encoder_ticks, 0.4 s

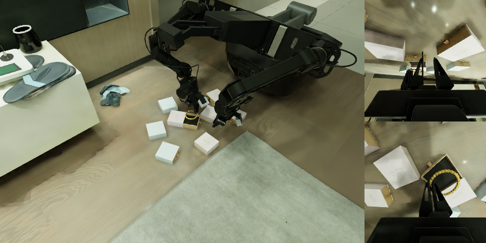R joints 45 119 -67 -32 -31 -66, 214 -20 74, -2 21 -98, 99 -15 -5, 7. L joints -31 120 -35 -83 10 -130, 209 112 75, 24 -35 -91, 82 58 0, 23. Camera 862 617 948, -45 -52 -73, -76 65 0
2558,3406,1282,1683,1698,1292,7,1700,3409,1649,1105,2158,571,23

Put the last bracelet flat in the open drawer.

2547,3429,1256,1676,1711,1287,0,1700,3409,1649,1105,2158,571,24
